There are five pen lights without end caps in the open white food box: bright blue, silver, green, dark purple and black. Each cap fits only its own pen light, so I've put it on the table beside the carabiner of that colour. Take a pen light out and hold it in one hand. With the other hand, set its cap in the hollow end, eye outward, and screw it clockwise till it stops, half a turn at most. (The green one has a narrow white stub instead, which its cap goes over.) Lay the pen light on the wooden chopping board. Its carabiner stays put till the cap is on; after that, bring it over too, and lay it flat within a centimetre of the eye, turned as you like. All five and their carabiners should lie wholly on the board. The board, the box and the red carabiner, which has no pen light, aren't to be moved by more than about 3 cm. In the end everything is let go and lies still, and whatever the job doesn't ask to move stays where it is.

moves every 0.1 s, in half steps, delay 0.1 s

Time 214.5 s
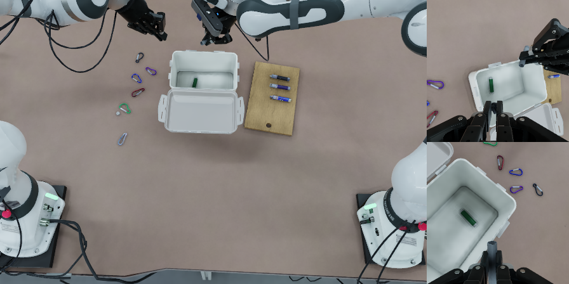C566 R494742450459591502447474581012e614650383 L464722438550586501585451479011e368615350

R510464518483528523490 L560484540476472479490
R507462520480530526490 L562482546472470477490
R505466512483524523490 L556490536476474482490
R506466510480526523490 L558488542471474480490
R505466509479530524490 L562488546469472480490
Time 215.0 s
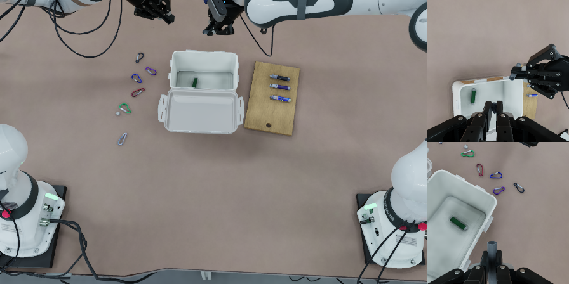C566 R495737455451587502462477590012e618650384 L470715448559581502581441499011e365618358

R503470503482526522490 L555496534471478483490
R504472502480528523490 L557496535467476481490
R504472499479528524490 L556500533467476481490
R504476499482524522490 L551504524468478483490
R506474500480524523490 L557512519470482484490
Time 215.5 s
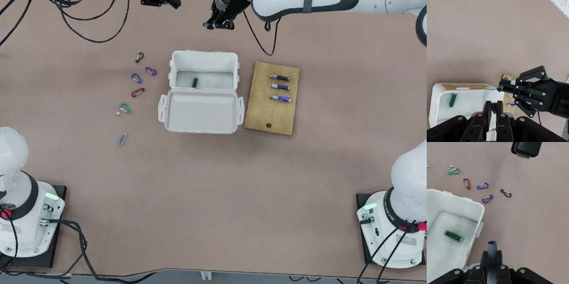C566 R495733457442582502479484596012e622651385 L475709458566575503574435519011e364622366

R507474502479526521490 L557520511471484486490
R506474500479524521490 L558526505475486487490
R506476500482522519490 L557532498479490489490
R504478499483518517490 L552536492485494492490
R504480496485516516490 L549538489486496493490
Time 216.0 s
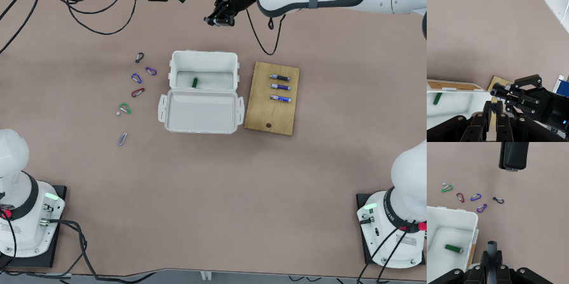C566 R496731459436577501492492599012e625651385 L479709461569572501569433529011e365626371

R504482496486514515490 L547540490489496494490
R506482498488514516490 L546540491490496495490
R506482498488514516490 L546542491492496497490
R504484496489512512490 L540538491492496497490
R506486495492510509490 L536534492492496497490
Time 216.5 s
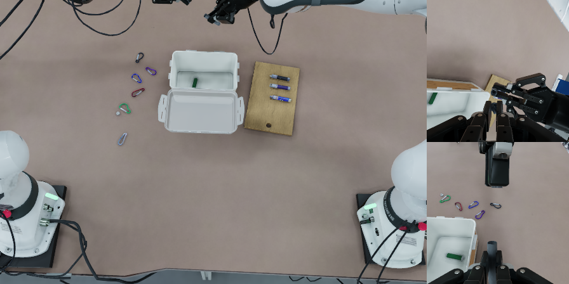C566 R496729460432573501499498600012e627652386 L482712461570571500568433530011e366627373

R505488493494508508490 L532532491492496497490
R503488492495506507490 L529530490492496497490
R505488490495504507490 L529530490492496497490
R506488492497504508490 L529530490492496497490
R507490493498504507490 L526528493493496498490
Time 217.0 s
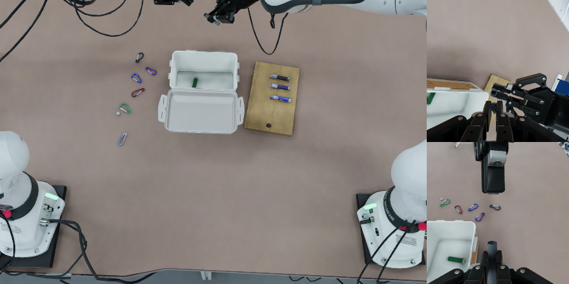C566 R495729460430572501501500600012e628653386 L484713460571571499567433531011e366628374

R509494495 L519520494
R507498496 L510510499
R504498496
L494494502
L493494501
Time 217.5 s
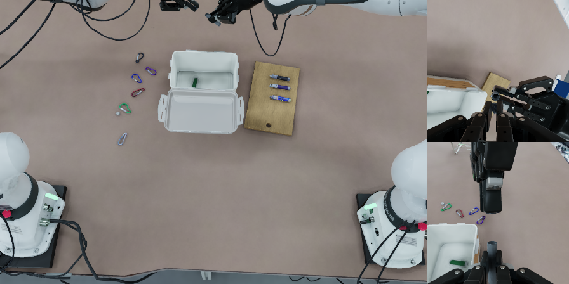C566 R496728459428570501502501600012e630652386 L487716460572570499566433534011e367630377

L493496498
L493498495
L493498495
L493498495
R503504503 L493498495
